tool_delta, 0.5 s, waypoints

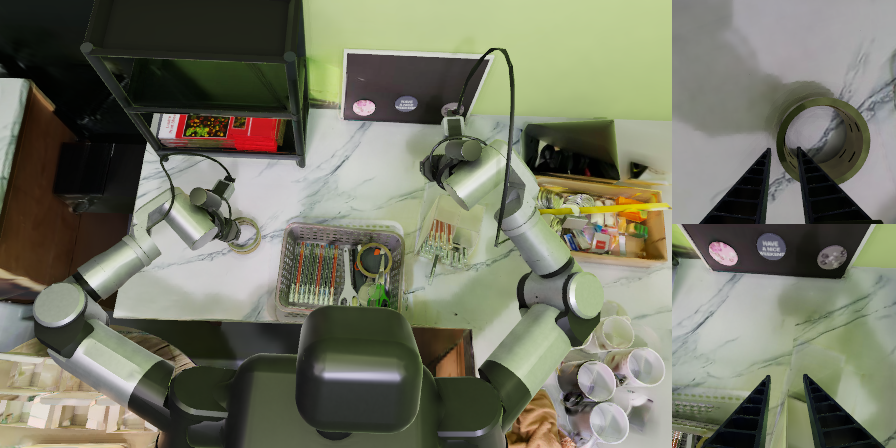R 254 970 483, -5 84 54, 100 2 7, 33. L -260 1144 382, 10 96 27, 94 0 -35, 27. Camera 1186, 2 94 33, 100 -2 0

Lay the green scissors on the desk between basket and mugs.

R432405470489487501499 L541523429501499500501
